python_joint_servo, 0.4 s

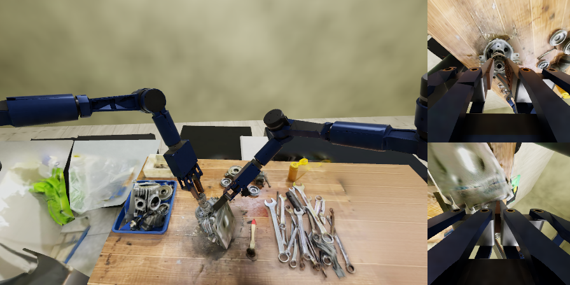R joints -11 78 -40 -23 -73 -52, 420 -8 150, -45 69 -56, -75 4 66, 0. L joints -1 68 -60 59 -70 72, 448 58 187, -16 -30 -94, 89 -46 0, 18. Torso joints 30. Base. Camera 16 -4 734, 79 1 -62, 0 -100 -1
right.servo_j([-0.185, 1.366, -0.701, -0.395, -1.278, -0.902])
right.gripper.move(0.000)
left.servo_j([-0.012, 1.179, -1.047, 1.032, -1.219, 1.265])
left.gripper.move(0.018)
torso.move(0.030)
base.move(0.000, 0.000, 0.000)

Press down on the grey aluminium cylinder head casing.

left.servo_j([0.023, 1.213, -1.030, 1.051, -1.192, 1.265])
left.gripper.move(0.000)
